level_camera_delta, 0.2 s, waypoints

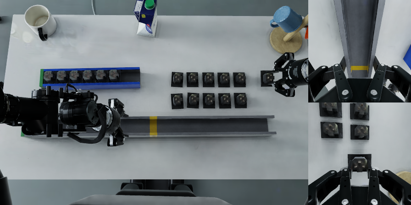R 397 834 282, -26 95 20, 0 -20 98, 32. L -85 849 122, 31 95 1, -1 0 100, 62. Camera 904, 1 97 23, 100 -1 0

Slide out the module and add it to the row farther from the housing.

R485514509500499500494 L500500500500500500493
